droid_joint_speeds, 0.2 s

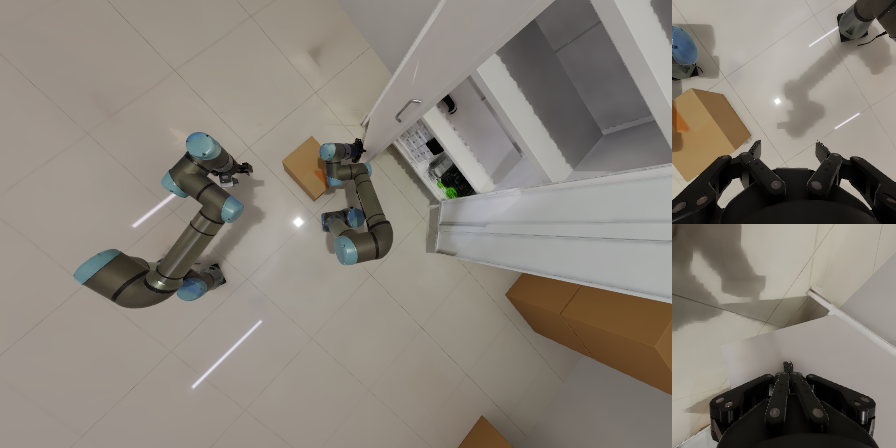R joints 76 -106 134 -136 -144 107, 341 -648 280, -2 -83 -56, 78 -37 51, 0. L joints 29 -74 61 -78 -90 -47, 405 7 398, 0 0 -100, 24 97 0, 88. Camera 100 -156 1301, -8 -17 -98, -38 -90 19

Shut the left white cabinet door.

[-0.20, -0.04, 0.06, -0.24, 0.11, -0.27, 1.00, 0.00, 0.00, 0.00, 0.00, 0.00, 0.00, 0.00]
